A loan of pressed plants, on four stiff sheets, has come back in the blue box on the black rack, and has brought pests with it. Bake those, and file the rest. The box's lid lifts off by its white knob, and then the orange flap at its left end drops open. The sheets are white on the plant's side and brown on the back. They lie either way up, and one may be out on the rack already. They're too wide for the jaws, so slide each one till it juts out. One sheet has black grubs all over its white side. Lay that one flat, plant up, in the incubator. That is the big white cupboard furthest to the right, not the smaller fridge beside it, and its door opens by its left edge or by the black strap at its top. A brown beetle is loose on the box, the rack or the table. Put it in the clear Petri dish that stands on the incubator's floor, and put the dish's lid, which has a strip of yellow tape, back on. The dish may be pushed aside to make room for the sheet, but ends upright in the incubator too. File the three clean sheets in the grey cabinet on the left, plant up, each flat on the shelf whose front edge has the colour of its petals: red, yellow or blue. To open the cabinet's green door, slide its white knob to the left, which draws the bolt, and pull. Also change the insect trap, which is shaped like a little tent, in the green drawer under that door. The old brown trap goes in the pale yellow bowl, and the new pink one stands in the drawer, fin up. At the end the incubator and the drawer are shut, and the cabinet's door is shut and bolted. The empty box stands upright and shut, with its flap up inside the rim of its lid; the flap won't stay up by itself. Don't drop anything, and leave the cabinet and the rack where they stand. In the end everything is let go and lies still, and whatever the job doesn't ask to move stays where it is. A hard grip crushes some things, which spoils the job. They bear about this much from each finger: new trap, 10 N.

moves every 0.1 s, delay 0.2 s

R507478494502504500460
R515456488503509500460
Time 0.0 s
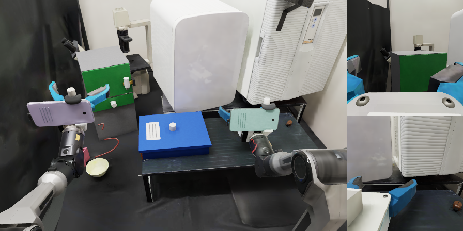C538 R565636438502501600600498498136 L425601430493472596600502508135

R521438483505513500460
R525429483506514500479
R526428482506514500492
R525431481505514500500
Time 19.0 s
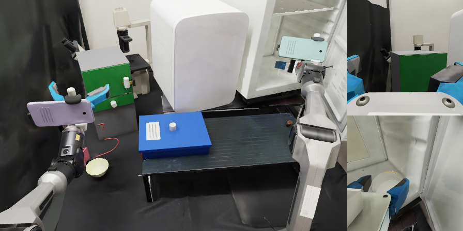C538 R625614482530532590595501468092 L425601430493472596600502508135

R499499494497501500500
R498491491497501500500
R492492475
R486497461
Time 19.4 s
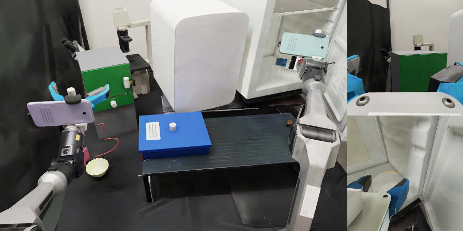C538 R625612481531533589595501467092 L425601430493472596600502508135

R482501451
R482499448
R481498447
R481497447
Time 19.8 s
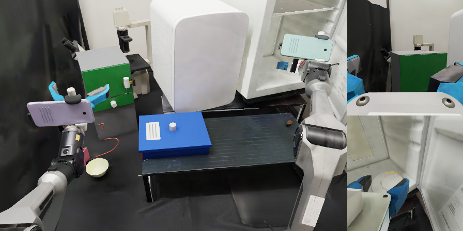C538 R620612467531535588594501467092 L425601430493472596600502508135

R478501449500499500500
R476506450
R467519456499498499500
R460530461499497499500
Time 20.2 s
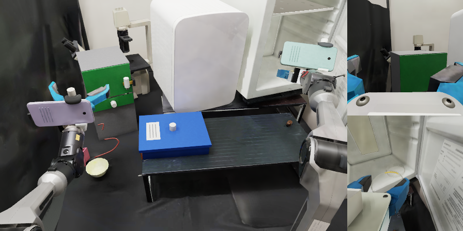C538 R614611449531534589594500467092 L425601430493472596600502508135

R454538465499494498500
R453541466500492498500
R453540466500490499500
R452538466501489501500
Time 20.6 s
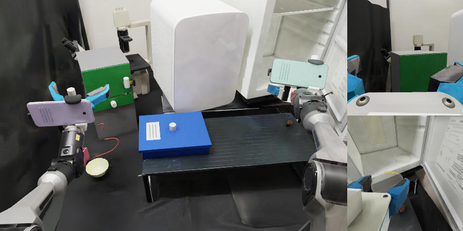C538 R600622436527535590596498472092 L425601430493472596600502508135

R459535471501490501500
R465534477500490502500
R479532487500493501500
R489532493500496501500
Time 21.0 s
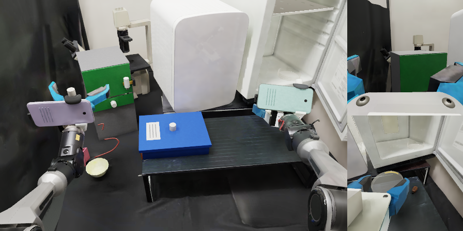C538 R587634427517534592598500482092 L425601430493472596600502508135

R496526497
R500524498
R501518498
R501513498
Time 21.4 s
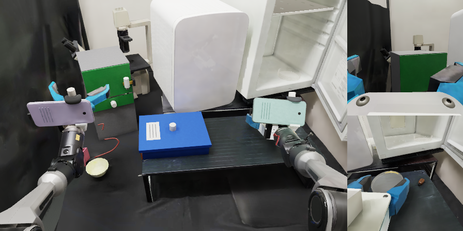C538 R584641425513533594599500486092 L425601430493472596600502508135

R500509498
R500509498
R500509497
R500509497
